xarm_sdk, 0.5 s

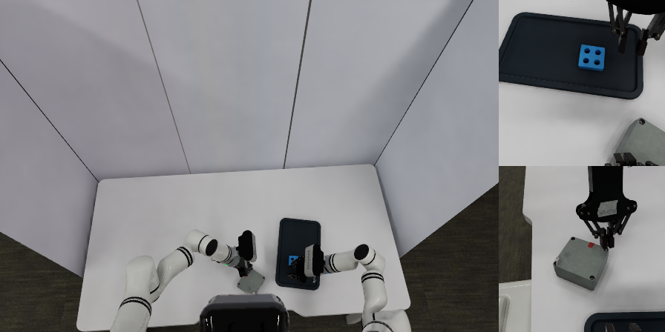R 299 -164 81, 9 61 -79, 99 -14 0, 20. L 321 -16 67, 1 -41 -91, -100 -6 1, 6. Camera -9 -13 1401, 49 -1 -87, -3 -100 0
right.set_servo_cartesian([299.1, -164.0, 81.2, 179.9, -37.9, 82.0])
right.set_gripper_position(272)
left.set_servo_cartesian([321.0, -15.9, 66.7, 179.1, -23.9, -86.5])
left.set_gripper_position(81)

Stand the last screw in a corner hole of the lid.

right.set_servo_cartesian([299.1, -163.8, 81.2, 179.9, -37.9, 82.0])
right.set_gripper_position(285)
left.set_servo_cartesian([320.5, -16.1, 78.3, 179.2, -23.9, -86.5])
left.set_gripper_position(0)
